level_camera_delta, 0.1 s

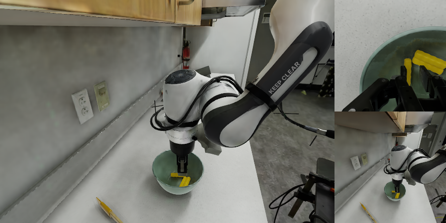R 49 431 409, 6 99 15, -8 16 -98, 22. Camera 484, 0 45 89, 100 1 0

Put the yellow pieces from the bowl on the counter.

R486515505504501504499
